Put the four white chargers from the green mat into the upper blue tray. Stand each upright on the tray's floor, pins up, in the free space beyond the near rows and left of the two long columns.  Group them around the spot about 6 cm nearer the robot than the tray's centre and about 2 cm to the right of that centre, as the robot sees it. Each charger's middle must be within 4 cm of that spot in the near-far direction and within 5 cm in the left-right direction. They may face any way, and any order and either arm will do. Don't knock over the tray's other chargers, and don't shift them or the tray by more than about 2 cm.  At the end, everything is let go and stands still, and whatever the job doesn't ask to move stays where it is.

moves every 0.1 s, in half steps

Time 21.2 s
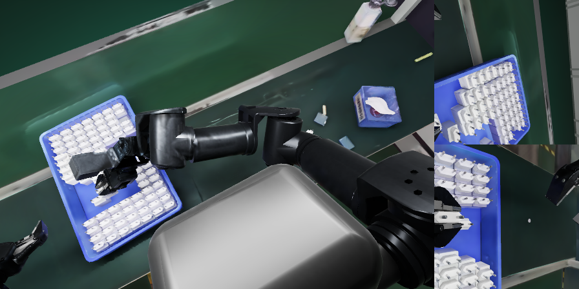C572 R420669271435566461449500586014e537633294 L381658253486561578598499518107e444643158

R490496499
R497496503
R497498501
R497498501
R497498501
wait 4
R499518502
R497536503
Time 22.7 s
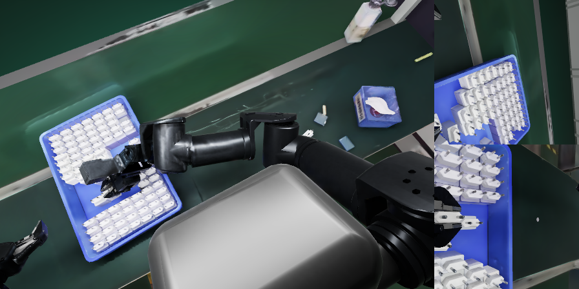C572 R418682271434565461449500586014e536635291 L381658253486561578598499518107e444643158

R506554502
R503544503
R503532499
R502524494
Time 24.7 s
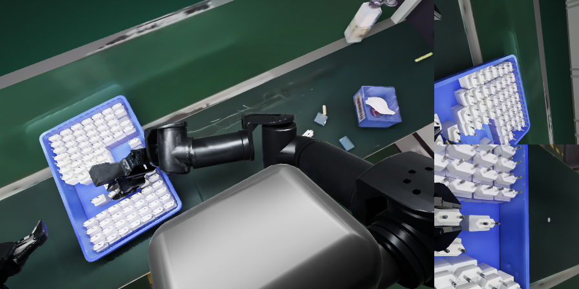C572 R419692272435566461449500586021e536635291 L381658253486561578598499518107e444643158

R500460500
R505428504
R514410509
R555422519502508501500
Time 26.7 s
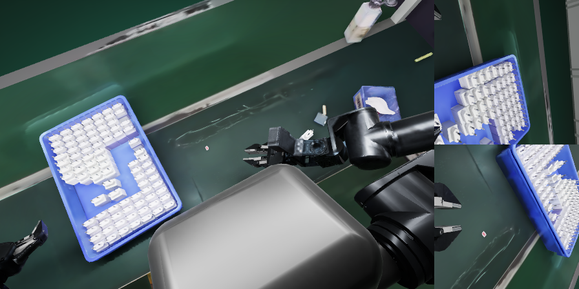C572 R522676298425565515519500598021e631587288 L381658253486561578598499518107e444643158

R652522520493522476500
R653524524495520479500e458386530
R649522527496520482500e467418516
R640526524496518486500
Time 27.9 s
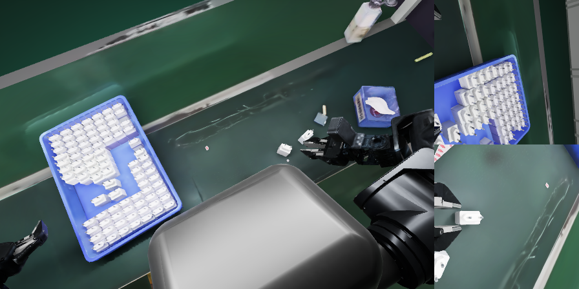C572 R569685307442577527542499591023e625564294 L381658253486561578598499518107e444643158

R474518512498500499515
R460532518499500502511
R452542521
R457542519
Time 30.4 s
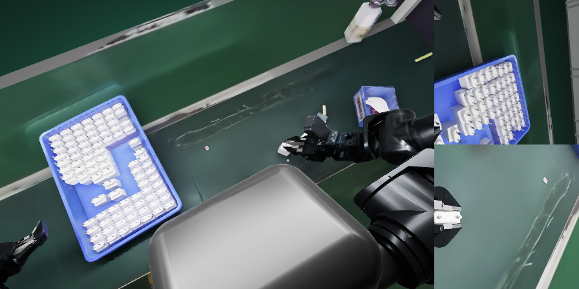C572 R558693311442577526542501591014e629576291 L381658253486561578598499518107e444643158

R429434490500490500490
R388436486503482503490
R370450484504478501490
R372458484502480505490
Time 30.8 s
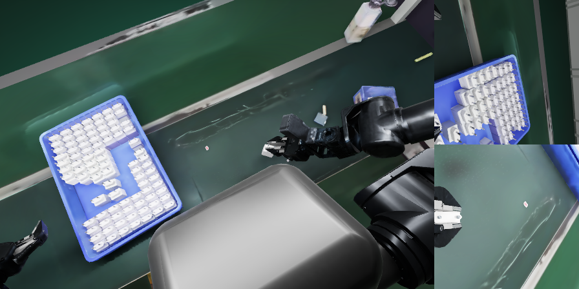C572 R539684307441579519530500595014e628578291 L381658253486561578598499518107e444643158

R381458488502482507490
R398466489501482504490
R396462493501482509490
R381458494503480510490
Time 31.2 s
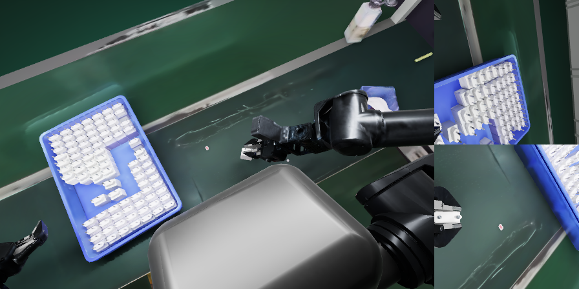C572 R523680304440579510518501598014e630601285 L381658253486561578598499518107e444643158

R366454489504476508490
R350446485503470510490
R346444486504466508490
R348450486504466506490e345562572
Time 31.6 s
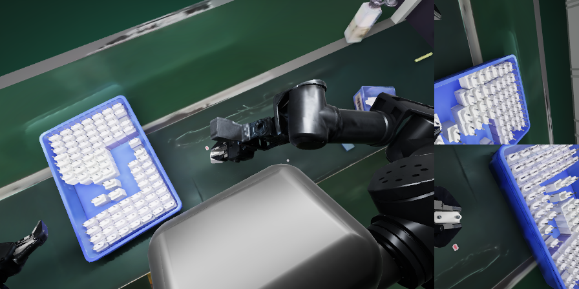C572 R495674299438578496496501600014e605627293 L381658253486561578598499518107e444643158

R347454482504464506490
R350464479502464505490
R355470478503466503490
R357478479503468503490
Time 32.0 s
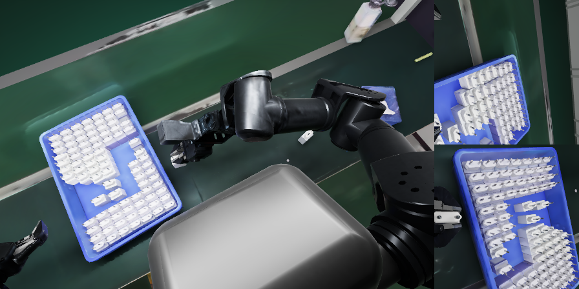C572 R466669294439577481472501596014e576630305 L381658253486561578598499518107e444643158

R356484476501470503490
R359494478502472501490
R357498477502474501490
R368502479503478499490
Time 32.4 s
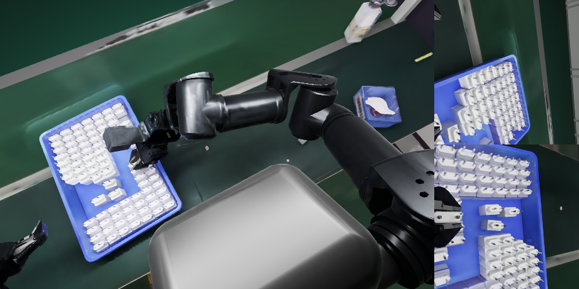C572 R439669289443576470454501589014e550623308 L381658253486561578598499518107e444643158

R376502479504482499490
R410500485504488501490
R440498489502492501490
R473498497
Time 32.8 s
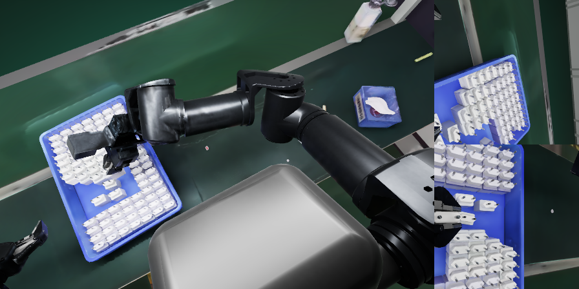C572 R423669286445577466448500585014e534619305 L381658253486561578598499518107e444643158

R490496499
hold
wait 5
R501518498
R501538498
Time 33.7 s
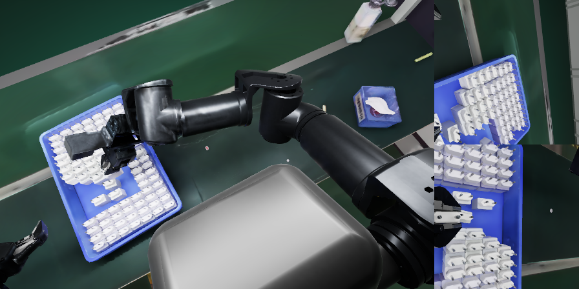C572 R422669286445577466447499585014e533618305 L381658253486561578598499518107e444643158

R503564497499502497490
R503578497
R504576495
R504568495
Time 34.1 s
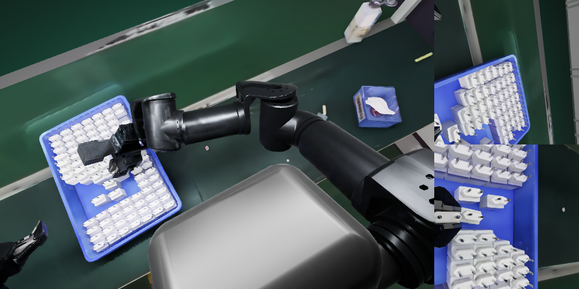C572 R422684286445577467447500585014e533623301 L381658253486561578598499518107e444643158

R501554496
R503546497
R503532497
R503524497
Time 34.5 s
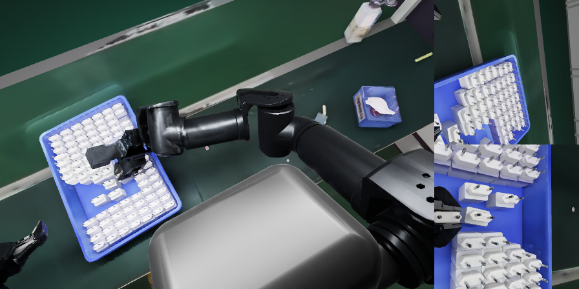C572 R422691286446577466448500585014e532625299 L381658253486561578598499518107e444643158

R499512497
R501506498
R501504498
R500504500
R501504498
R501504498
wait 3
R503504499500502500514
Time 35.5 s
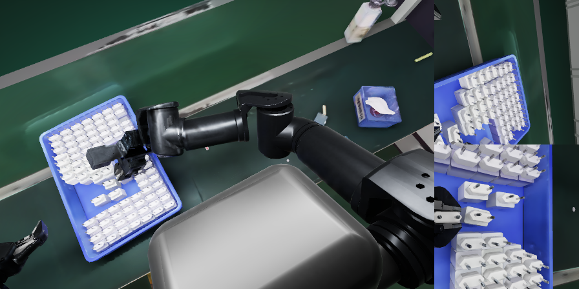C572 R422692286445577467448500585014e532626298 L381658253486561578598499518107e444643158

R503504499500502500507
R502504501500500500505
hold
hold
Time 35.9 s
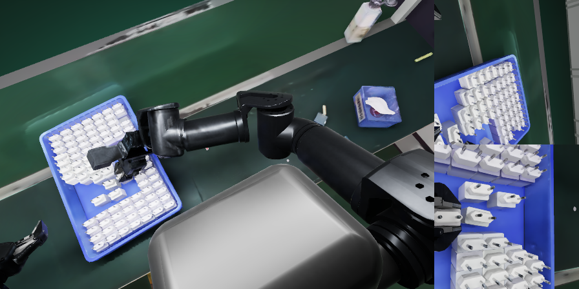C572 R422693286445577467448500585021e532626298 L381658253486561578598499518107e444643158

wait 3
R500478500
R500458500
R505428504
R514410507
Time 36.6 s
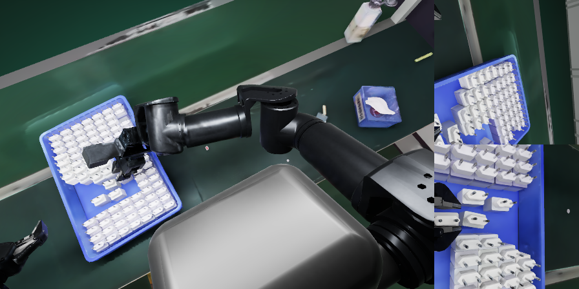C572 R423686285446577466448501585021e533624300 L381658253486561578598499518107e444643158

R556420522499500504500
R595442531497498508500
R628478545495500509500
R636496542492498510500
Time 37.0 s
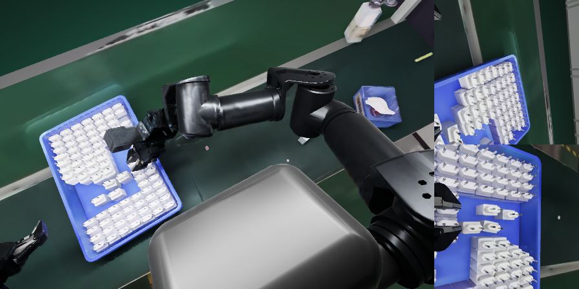C572 R442673291442573463446499584021e556623309 L381658253486561578598499518107e444643158

R641508539489498513500
R641510539488498517500
R645516541486498516500
R645516541486498516500
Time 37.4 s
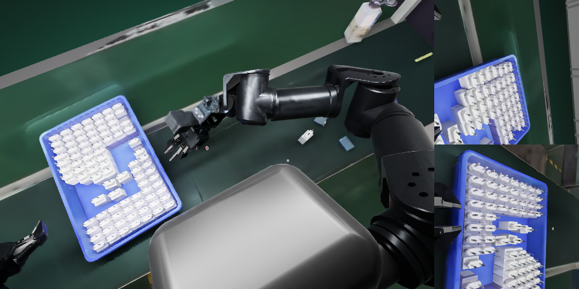C572 R469673298434561455443499582021e586622308 L381658253486561578598499518107e444643158

R643516540486500514500e631486453
R643518540487500512500e613482451
R644520538491500507500
R645520541495498502500
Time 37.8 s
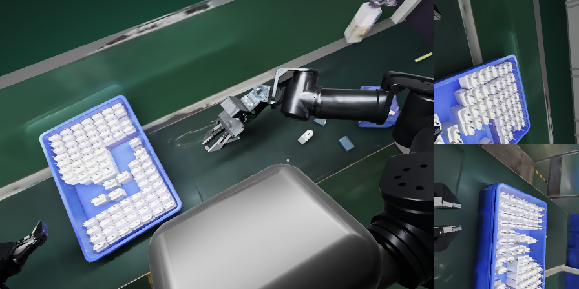C572 R493674304431551450441499581021e607618301 L381658253486561578598499518107e444643158

R643514540499498496500
R640516541503498491500
R638512541509498486500
R640512543513498481500
